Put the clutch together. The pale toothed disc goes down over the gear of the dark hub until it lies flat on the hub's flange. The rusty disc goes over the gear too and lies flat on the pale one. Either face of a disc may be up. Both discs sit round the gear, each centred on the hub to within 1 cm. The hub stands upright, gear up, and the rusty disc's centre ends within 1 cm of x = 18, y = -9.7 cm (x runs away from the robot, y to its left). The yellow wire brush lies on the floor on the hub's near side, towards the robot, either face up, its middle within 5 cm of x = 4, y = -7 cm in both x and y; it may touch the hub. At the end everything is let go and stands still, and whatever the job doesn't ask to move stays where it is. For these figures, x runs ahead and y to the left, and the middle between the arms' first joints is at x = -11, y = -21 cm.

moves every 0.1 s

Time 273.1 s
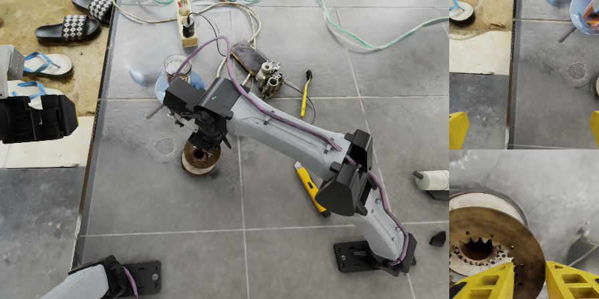C568 R499653321494598521552486584023 L429593305496588548599498511094

R491494503504498502500
R491491503504498503500
R491489504505498503500
R492489504505498503500
R492489504505498503500
R491489503504498503500
R492489503504499503500
R492489503504498503500
R492489503504498503500
R492489503504498503500
R492489503504499503500
R492489503504498503500
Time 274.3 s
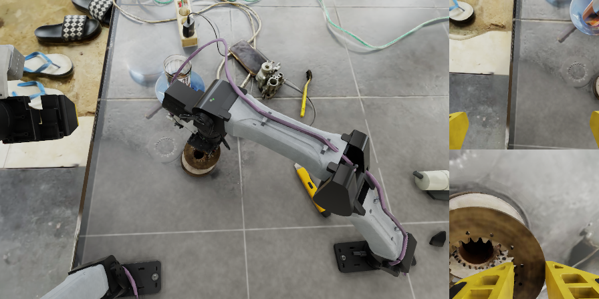C568 R499655321495598521552485584023 L429593305496588548599498511094

R492489503504499503500
R493489504504499503500
R493489504504499503500
R493489504504499503500
R493489504503499503500
R493489504503499503500
R493489504503499503500
R494491503503499503500
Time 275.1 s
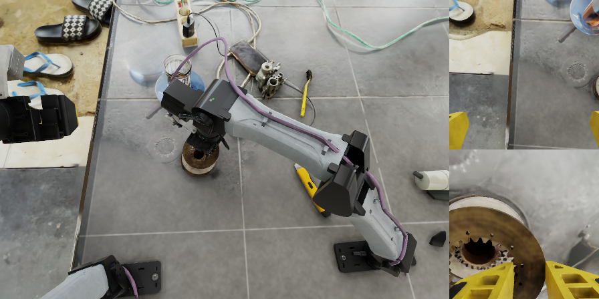C568 R498654321494597522552484584023 L429593305496588548599498511094

R495493503503499502500
R495494502502499502500
R495493502502499502500
R495493502502499502500
R495494502502499502500
R496495502
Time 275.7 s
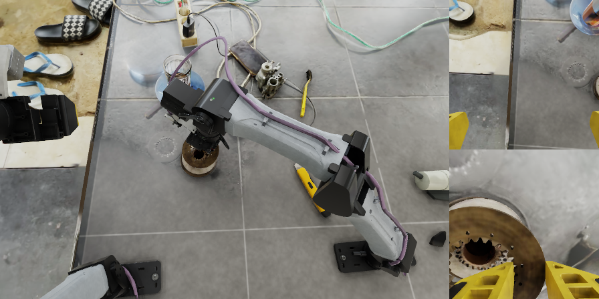C568 R498653322493597522552484584023 L429593305496588548599498511094

R496495502
R496495502
R494497501
R492500500
R493500500
R492502500
R491503500
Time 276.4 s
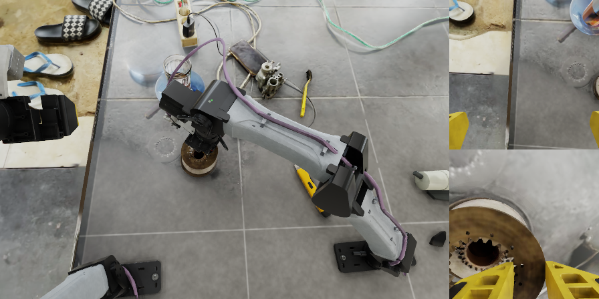C568 R497654321493597522551484585023 L429593305496588548599498511094

R491502501
R492504502
R493503502503500502500
R494503503503500502500
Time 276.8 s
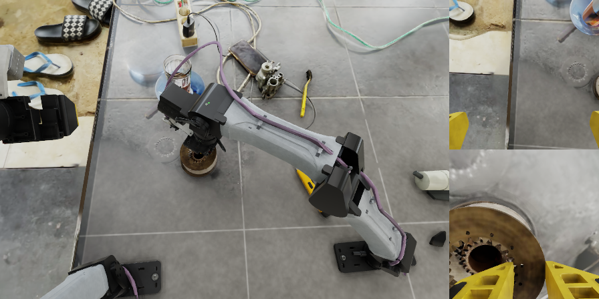C568 R496656321493597522550484585023 L429593305496588548599498511094

R495505502
R496505502
R496504502
R497505501
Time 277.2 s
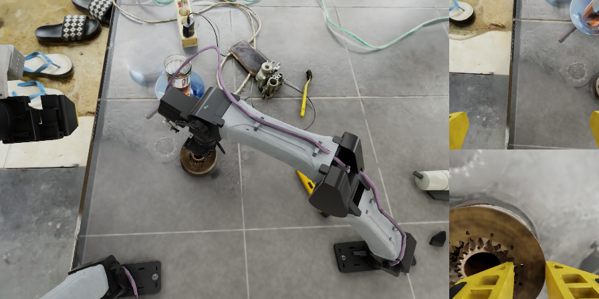C568 R496659321494597522550484585023 L429593305496588548599498511094

R496504502
R496502502502501502500
R496503501501500503500
R500500500500500500500
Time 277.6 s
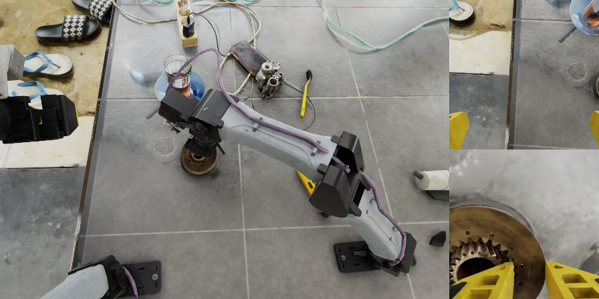C568 R497660321495597523550482585023 L429593305496588548599498511094

hold
hold
hold
R500500500500500500514
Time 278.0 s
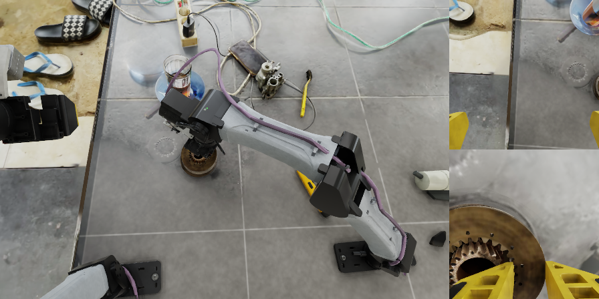C568 R497660322495597524550482585025 L429593305496588548599498511094

hold
hold
R498502497498500501490
R498502497498500501495
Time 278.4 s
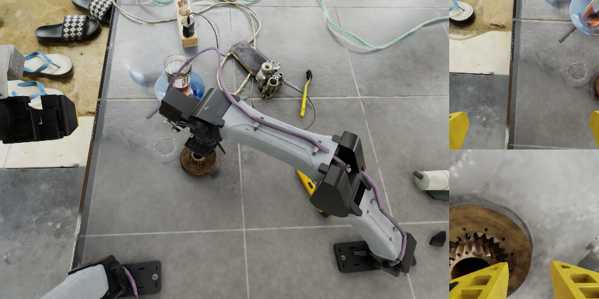C568 R497659322495597524551482584030 L429593305496588548599498511094

R498501497499500500494
R499501498
hold
R500502499
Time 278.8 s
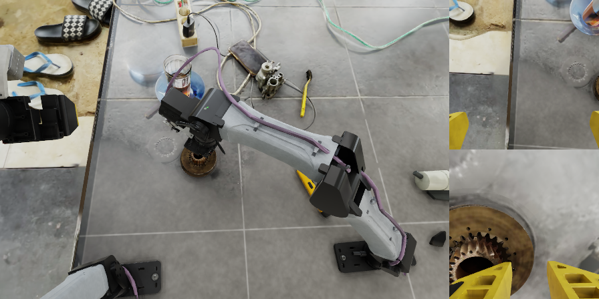C568 R496659322495597524550482585027 L429593305496588548599498511094

R500502499
R500502499
R500502499
R500502499
R500502499
R500502499
R500502499
R500502499
R500502500
R500502500
R500502500
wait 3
R500489500501500502500
R500477500502500504500
R508460505502506506500
R516444509501512509500
R526442517500516509500
R534444523499518509500
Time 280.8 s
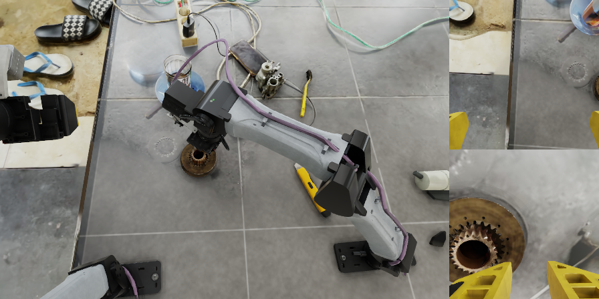C568 R500653323494597523558485580027 L429593305496588548599498511094

R540455526498518507500
R543469524496518504500
R542478521495517502500
R541483517494516501500
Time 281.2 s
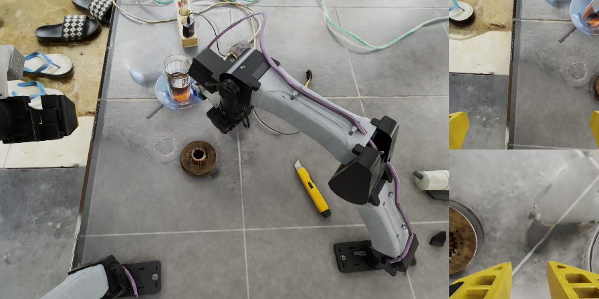C568 R512647333496598520572489568027 L429593305496588548599498511094

R541483517495516502500
R541482518497517504500
R542481519498517505500
R542481519499517505500
